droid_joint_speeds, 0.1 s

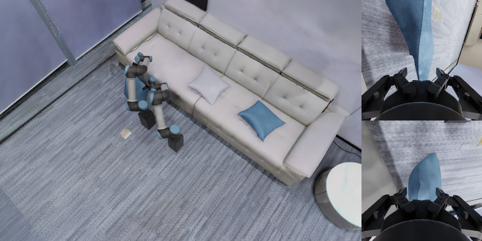R joints -126 -44 82 -144 -69 152, 274 505 321, -15 42 -90, -98 5 19, 85. L joints -142 -45 73 -81 -59 116, 314 821 360, -72 9 -69, -69 -6 72, 85. Camera -813 -1030 2933, 35 30 -89, 64 -76 0

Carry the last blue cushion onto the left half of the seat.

[0.02, 0.05, -0.02, -0.04, 0.00, 0.02, 0.00, 0.01, -0.01, 0.06, -0.06, 0.01, 0.01, 0.00]
